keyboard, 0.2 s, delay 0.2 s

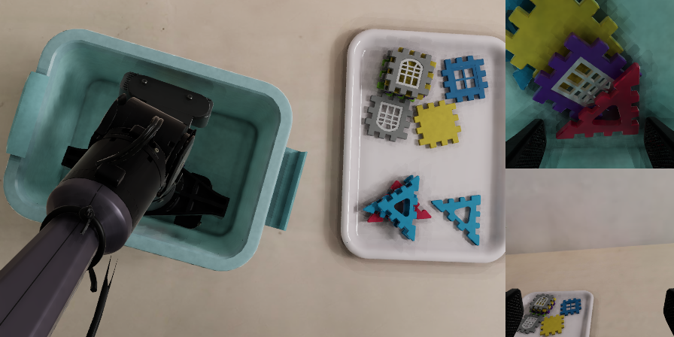R 381 504 -90, -7 12 99, 99 12 6, 100. L -67 712 7, -8 99 -15, 95 3 -31, 70. Camera 729, 7 100 5, 100 -7 0

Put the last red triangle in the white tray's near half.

L> x17
